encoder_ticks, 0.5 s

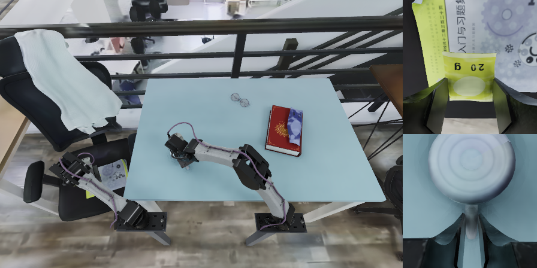R joints 60 129 101 -37 12 23, 273 129 26, 40 26 -88, 57 -82 1, 16. L joints 59 156 85 4 19 37, 266 683 -223, 47 16 -87, 32 -95 0, 57. Camera -181 30 974, 55 1 -84, 1 -100 -1
2729,3519,3201,1631,2189,2306,16,2721,3822,3015,2097,2261,2465,57

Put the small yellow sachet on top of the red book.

2668,3375,3160,1538,2198,2324,0,2696,3578,2855,2017,2246,2425,15
